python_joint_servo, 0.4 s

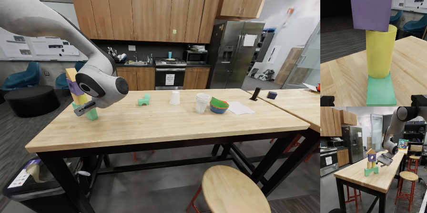R joints 16 38 -39 -121 88 100 -108, 539 -59 97, 28 78 -55, 95 -32 2, 78. Camera 43 -465 414, 86 8 -50, 11 -99 3
arm.servo_j([0.278, 0.669, -0.685, -2.118, 1.528, 1.753, -1.881])
arm.gripper.move(0.078)

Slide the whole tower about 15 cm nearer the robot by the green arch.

arm.servo_j([0.286, 0.738, -0.648, -2.058, 1.549, 1.801, -1.845])
